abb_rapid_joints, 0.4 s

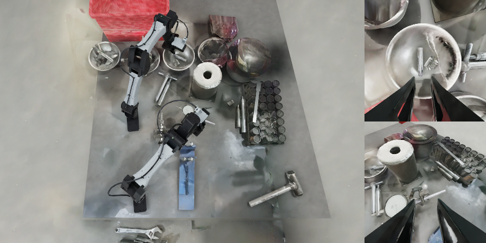R joints 42 103 97 -37 1 0, 378 107 253, 55 48 -68, 66 -75 0, 43. L joints 55 133 125 -80 18 88, 306 574 108, 27 -16 -95, -55 -84 -2, 32. Camera 262 -113 1280, 3 20 -98, 99 -13 0
T_ROB_R: MoveAbsJ [41.9,102.8,97.4,-37.5,0.6,0.3], vmax, fine, tool0;
T_ROB_R: g_MoveTo 42.5;
T_ROB_L: MoveAbsJ [55.2,133.0,124.8,-80.1,18.1,88.0], vmax, fine, tool0;
T_ROB_L: g_MoveTo 31.7;

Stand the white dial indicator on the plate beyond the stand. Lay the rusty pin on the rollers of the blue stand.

T_ROB_R: MoveAbsJ [41.9,102.6,97.3,-37.8,0.9,0.6], vmax, fine, tool0;
T_ROB_R: g_MoveTo 43.0;
T_ROB_L: MoveAbsJ [54.6,135.7,125.4,-77.8,17.1,87.5], vmax, fine, tool0;
T_ROB_L: g_MoveTo 31.2;
